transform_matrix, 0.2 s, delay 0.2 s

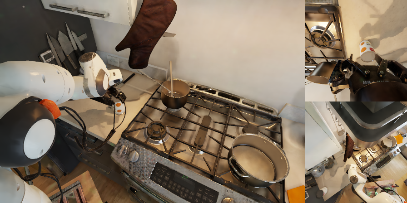R 432 428 135, 28 14 -95, -47 88 -1, 85. Camera 214 -251 788, 40 59 -70, 82 -57 -1
matrix: -0.839 -0.466 0.281 0.432 -0.446 0.885 0.136 0.428 -0.312 -0.011 -0.950 0.135; gripper: 0.085

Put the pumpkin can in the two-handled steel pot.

matrix: -0.836 -0.458 0.302 0.448 -0.431 0.889 0.157 0.461 -0.340 0.001 -0.940 0.138
